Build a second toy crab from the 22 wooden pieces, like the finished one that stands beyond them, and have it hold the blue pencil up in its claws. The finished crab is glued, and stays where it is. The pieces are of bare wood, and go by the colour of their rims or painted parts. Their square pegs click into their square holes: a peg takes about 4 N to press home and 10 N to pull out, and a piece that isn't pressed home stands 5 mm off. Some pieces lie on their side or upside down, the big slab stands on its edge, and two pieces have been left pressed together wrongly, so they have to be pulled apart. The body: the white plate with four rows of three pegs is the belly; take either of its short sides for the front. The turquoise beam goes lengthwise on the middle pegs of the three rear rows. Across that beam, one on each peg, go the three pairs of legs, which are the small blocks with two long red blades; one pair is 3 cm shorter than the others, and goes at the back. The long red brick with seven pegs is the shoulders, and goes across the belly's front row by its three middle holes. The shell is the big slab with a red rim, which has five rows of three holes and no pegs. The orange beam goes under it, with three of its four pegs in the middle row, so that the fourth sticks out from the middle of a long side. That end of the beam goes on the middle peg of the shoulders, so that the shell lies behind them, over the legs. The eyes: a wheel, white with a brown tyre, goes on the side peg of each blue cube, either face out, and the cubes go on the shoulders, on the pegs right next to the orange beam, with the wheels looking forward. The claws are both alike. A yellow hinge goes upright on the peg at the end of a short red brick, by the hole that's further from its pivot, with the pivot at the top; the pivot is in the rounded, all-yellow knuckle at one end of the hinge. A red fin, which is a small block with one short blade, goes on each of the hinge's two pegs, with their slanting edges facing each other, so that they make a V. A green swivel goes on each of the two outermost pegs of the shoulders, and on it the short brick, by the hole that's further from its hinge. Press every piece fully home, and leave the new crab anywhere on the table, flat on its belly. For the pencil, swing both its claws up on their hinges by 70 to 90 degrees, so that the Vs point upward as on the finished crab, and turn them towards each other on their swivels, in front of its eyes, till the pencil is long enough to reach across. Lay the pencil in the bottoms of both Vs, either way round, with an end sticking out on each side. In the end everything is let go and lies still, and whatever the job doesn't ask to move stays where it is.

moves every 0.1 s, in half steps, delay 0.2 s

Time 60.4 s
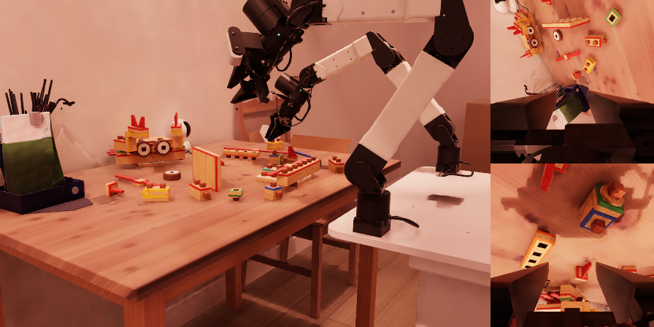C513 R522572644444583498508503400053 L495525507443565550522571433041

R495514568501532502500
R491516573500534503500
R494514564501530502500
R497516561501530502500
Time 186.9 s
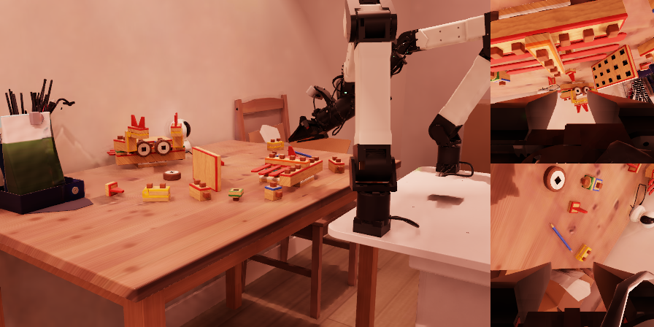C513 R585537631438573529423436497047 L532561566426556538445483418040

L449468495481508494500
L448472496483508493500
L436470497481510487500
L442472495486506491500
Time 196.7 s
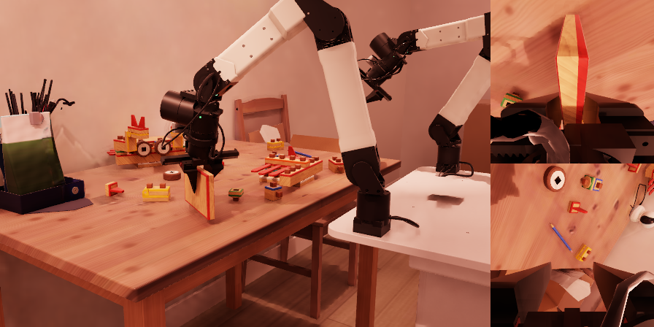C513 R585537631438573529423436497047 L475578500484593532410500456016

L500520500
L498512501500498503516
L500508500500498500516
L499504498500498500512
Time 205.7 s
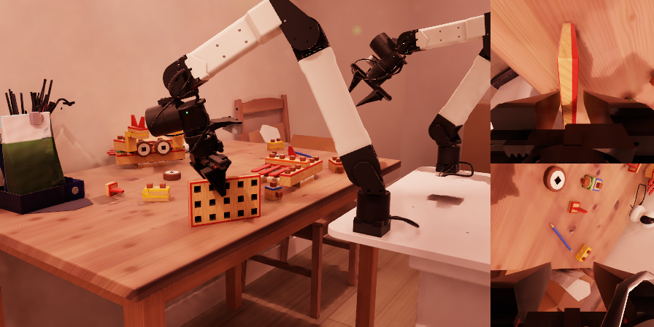C513 R585537631438573529423436497047 L485573489530594518456497590030

L559454472478480486500
L560486474471472487500
L549496479469470491500
L542502482466468495508
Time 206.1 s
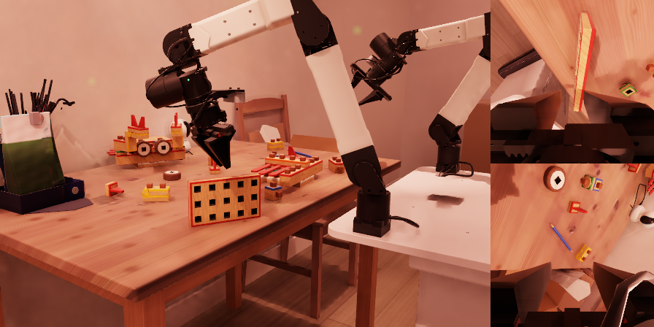C513 R585537631438573529423436497047 L490560484533593513449506586030

L537502483465466496508
L534502485466466497500
L533500488466468500500
L532500489464468501500
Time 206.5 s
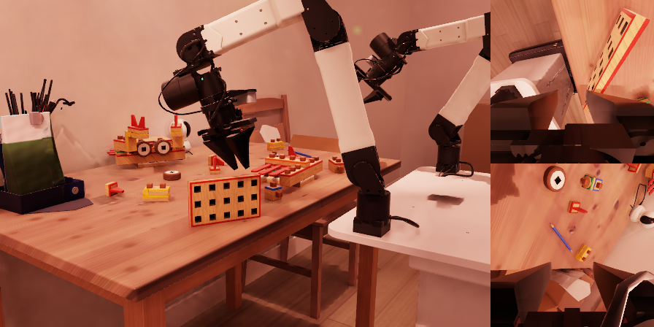C513 R585537631438573529423436497047 L499560481536593499433527569037

L531500488465468503500
L529500489465468506500
L527500490466468507500
L526500491465470510500
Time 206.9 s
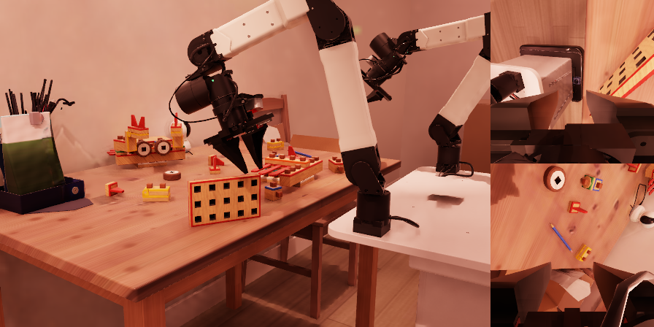C513 R585537631438573529423436497047 L505561480537592488423538551037

L525500490464470511500
L523500491465470513500
L523500491466470515500
L523500494467470519500
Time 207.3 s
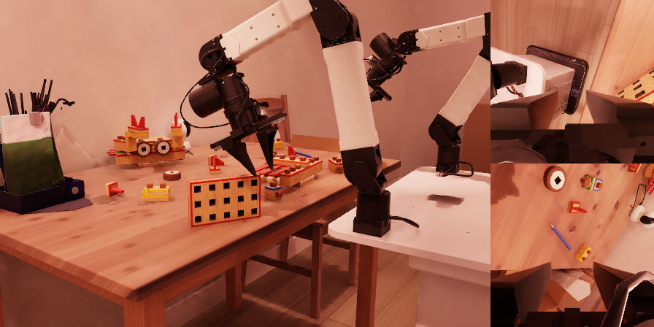C513 R585537631438573529423436497047 L511561478535590473413542524037

L521500495468472521500
L518500494468472523500
L517500493468472523500
L516500495469474525500
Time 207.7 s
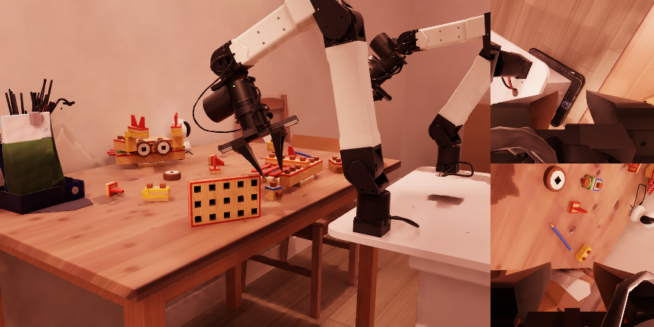C513 R585537631438573529423436497047 L515561478532587462407536504037

L516500495470476527500
L514500495472476530500
L511498495473476532500
L505498496482484523500
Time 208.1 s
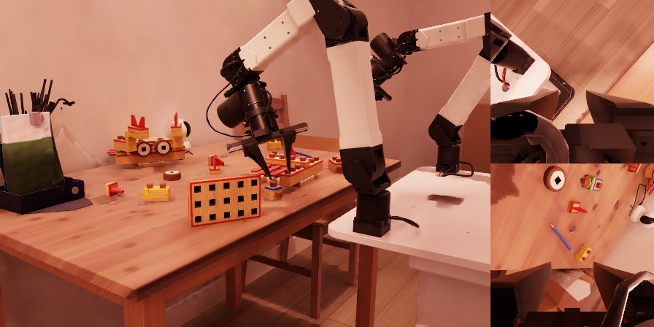C513 R585537631438573529423436497047 L520562478525582449403519482037

L506498498482486523500
L509498496478484528500
L505498496484488522500
L505498496483486525500
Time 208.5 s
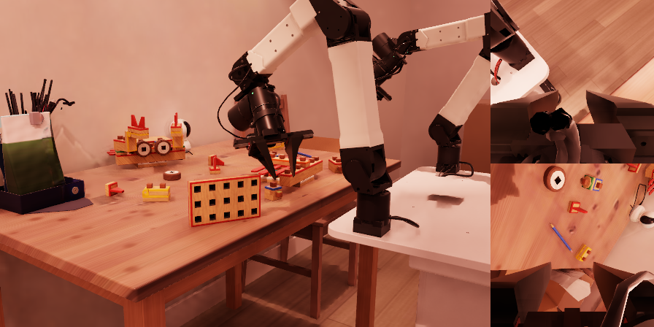C513 R585537631438573529423436497047 L522562478519579441404502472037

L508500497481484531500
L503498498485488523500
L498496497492494513500
L495496496497498507500
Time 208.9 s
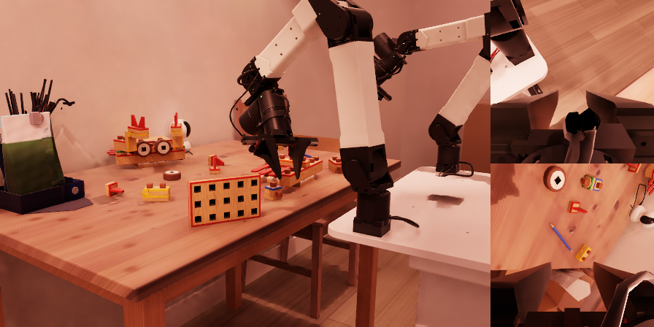C513 R585537631438573529423436497047 L524563478513575435408486465037

L495496496
L496496498
L496496498
L498498497
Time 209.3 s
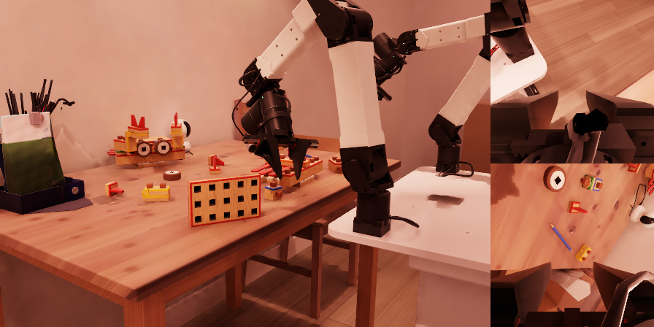C513 R585537631438573529423436497047 L524562478513575435408485464037

hold
hold
hold
hold
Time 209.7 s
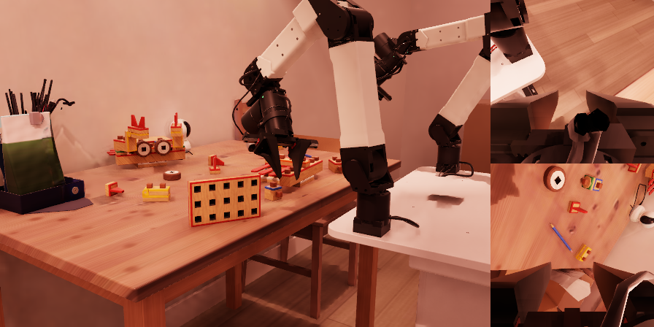C513 R585537631438573529423436497047 L524562478512575435408483464037

L504500502492494513500
L507502503486488528500
L510504503481486536500
L510504503483484537500
L510504503485484541500
L507502503486484542500
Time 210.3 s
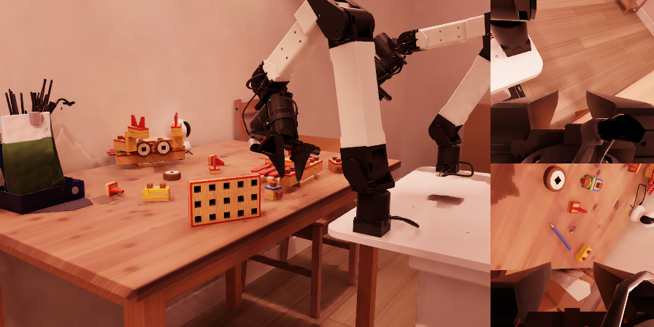C513 R585537631438573529423436497047 L526563479503569428416462460037

L505502504489486543500
L505502504489486543500
L505502504492488543500
L502502503493488545500
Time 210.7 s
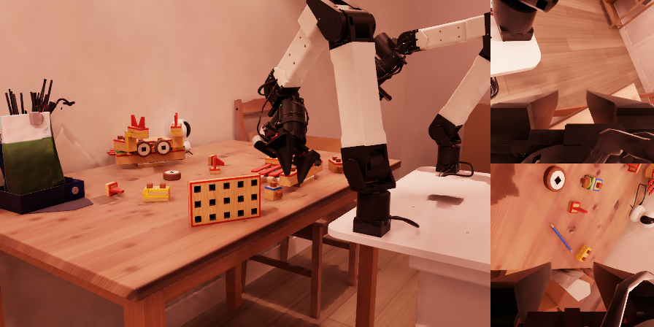C513 R585537631438573529423436497047 L528564479493564423430442458037

L501502504494490546500
L501504504497492547500
L500502507498492546500
L499504508500492547500
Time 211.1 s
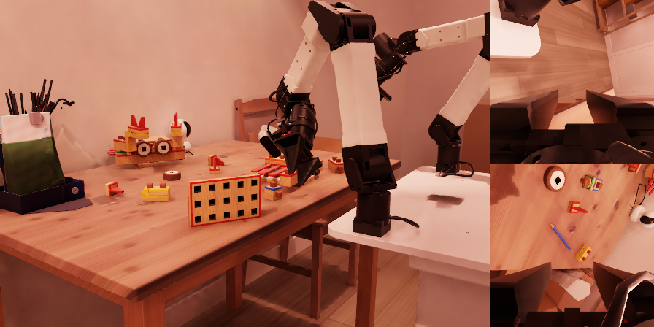C513 R585537631438573529423436497047 L529565481481557420452424457037

L497504507502494548500
L497502507504496546500
L497502510507496547500
L495504511507496547500
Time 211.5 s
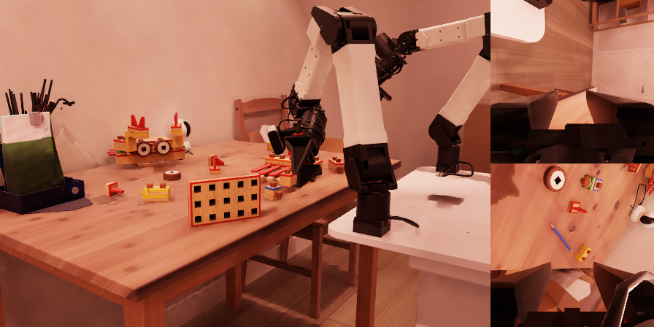C513 R585537631438573529423436497047 L529566482469550419476413456037

L495504511510498547500
L494504509511500546500
L494502512513500545500
L492502513514500544500
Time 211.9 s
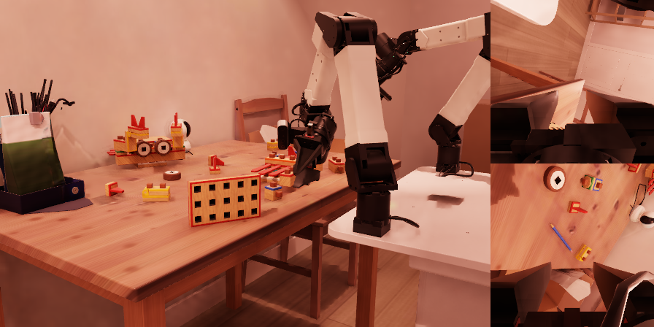C513 R585537631438573529423436497047 L529567484457543421502412452037

L492504513516502545500
L491504511517504544500
L491504511519504543500
L491502514520504542500
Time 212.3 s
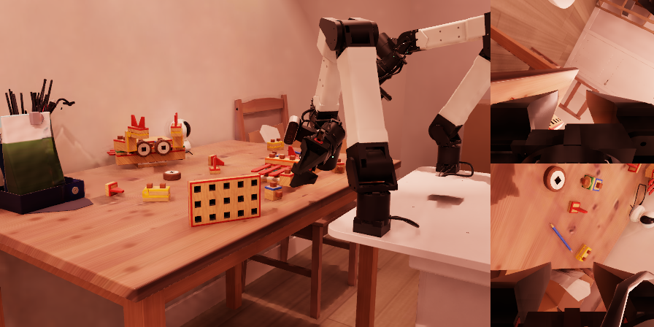C513 R585537631438573529423436497048 L528568486445536425524420444037

L489502515522506541500
L489502515524508540500
L487504517525508538500
L487504517527508537500
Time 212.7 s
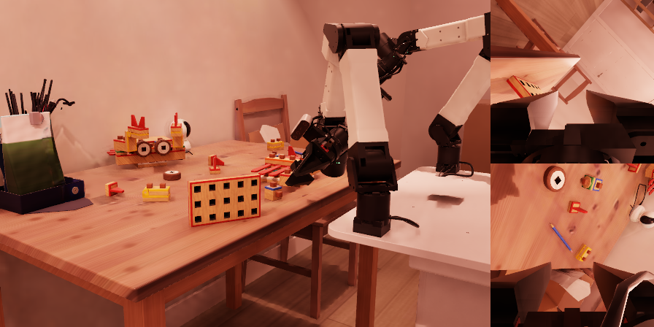C513 R585537631438573529423436497048 L525569489433529432542439433037

L486504518529510536500
L484502519527510534500
L482502520529510533500
L480502520531512532500
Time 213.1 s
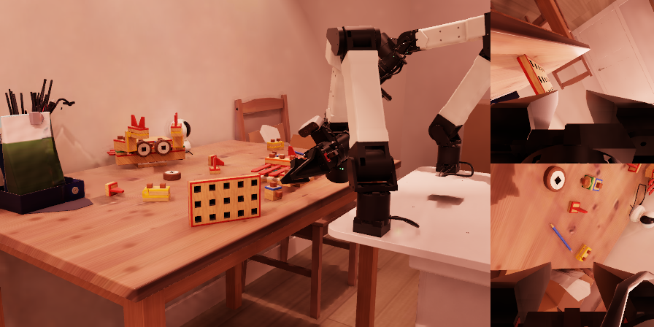C513 R585537631438573529423436497048 L523570492424524440549459423037

L476504522532514531500
L475504523531514529500
L483502515520508518500
L484500509511504509500
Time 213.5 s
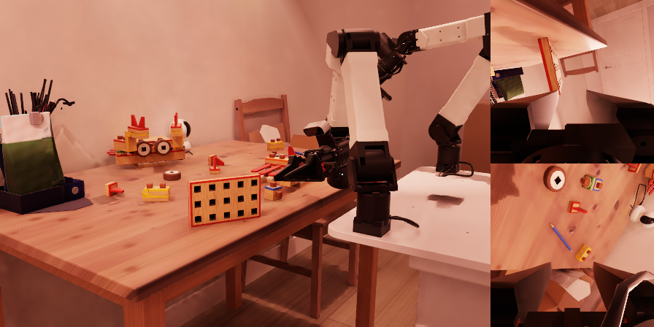C513 R585537631438573529423436497048 L519571496415519450548485413037

L482502506507504507500
L480502507505504506500
L483502507504504505500
L485502506504504505500
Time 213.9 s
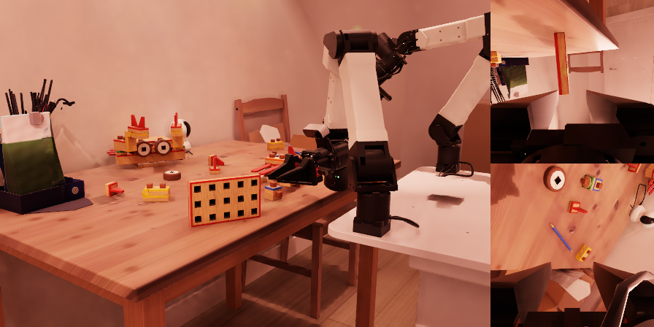C513 R585537631438573529423436497048 L515571499413517454546496411037

L486502505504504505500
L485502503504502505500
L490502503
L496500501
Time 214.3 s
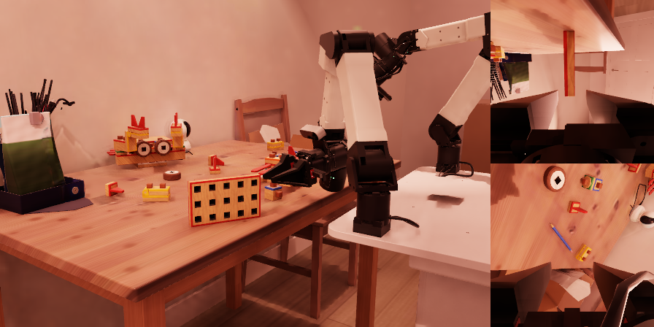C513 R585537631438573529423436497048 L512571500411516457544502410037

hold
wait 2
L480504492497504500500
L461510487
L456510487
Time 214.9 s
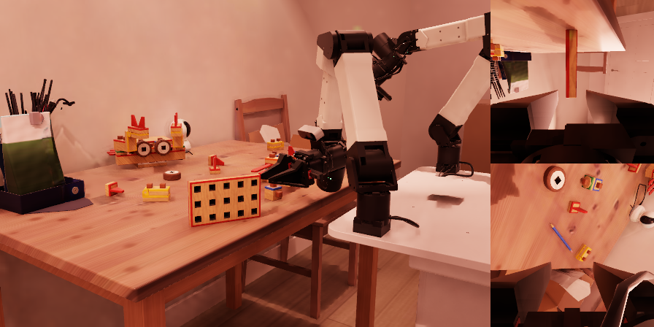C513 R585537631438573529423436497048 L511572499411516457544502410037

L461508491
L475506496
L483504500
L491500501
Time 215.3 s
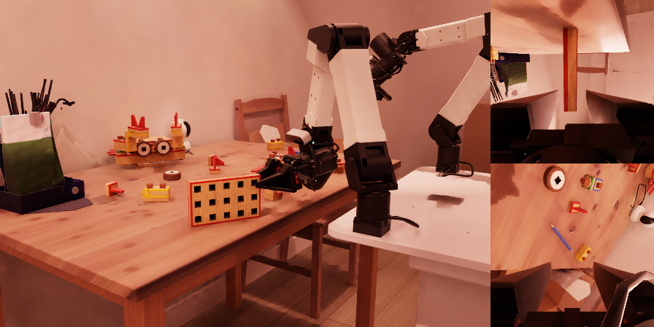C513 R585537631438573529423436497048 L503573496411516457544502410037

L495498504
L497498502500502500463
L498500501501502502463
L500500503501500502478
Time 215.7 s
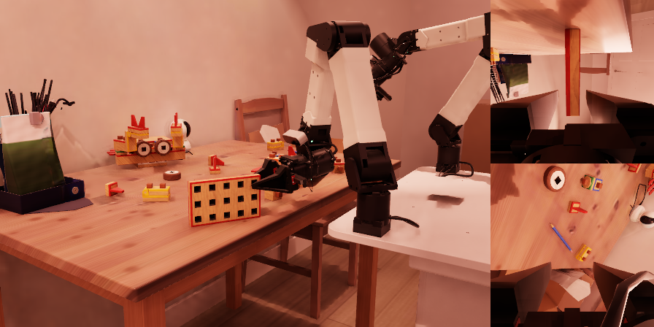C513 R585537631438573529423436497048 L503574496411516458543501410023

L500500503501500502486
L498500501501500502486
L498500501501500502486
L500466503
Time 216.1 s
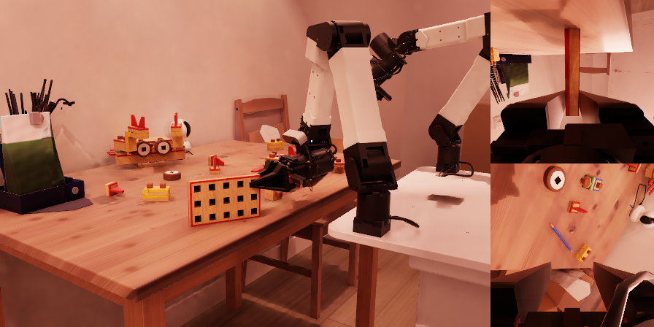C513 R585537631438573529423436497048 L502573496411516458543501410016

L500434503
L501408512502494489490
L504404519504488478490
L508418524507484468490
